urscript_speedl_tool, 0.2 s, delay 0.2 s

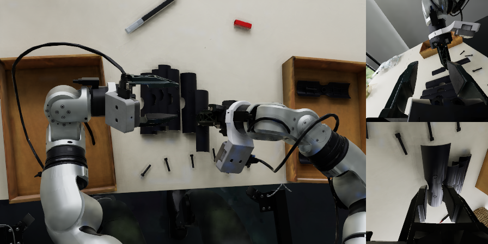R 218 803 117, -39 91 11, -92 -40 6, 25. L 136 723 135, 100 1 5, 4 46 -89, 50. Camera 847, 21 97 13, 98 -21 0

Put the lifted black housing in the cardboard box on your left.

speedl(in_tool([0.019, 0.059, -0.106, -0.98, 0.70, 1.19]), a=5) # right
rq_move(214) # right
speedl(in_tool([0.002, 0.001, 0.030, 0.00, 0.00, 0.00]), a=5) # left
rq_move(101) # left
